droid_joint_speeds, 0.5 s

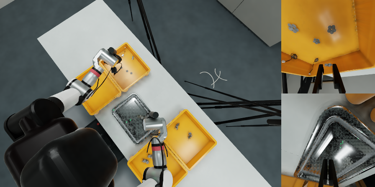R joints -58 -33 51 -83 -54 77 26, 317 -65 56, 0 0 -100, -86 -51 0, 3. L joints -44 26 23 -66 0 73 -136, 424 467 77, 9 15 -98, -87 50 0, 18. Camera 301 -21 1019, 12 14 -98, 78 -63 0

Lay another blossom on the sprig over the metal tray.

[0.00, 0.00, 0.00, 0.00, 0.00, 0.00, 0.00, 1.00, 0.05, -0.09, -0.62, -0.42, 0.26, 0.12, 0.58, 0.75]
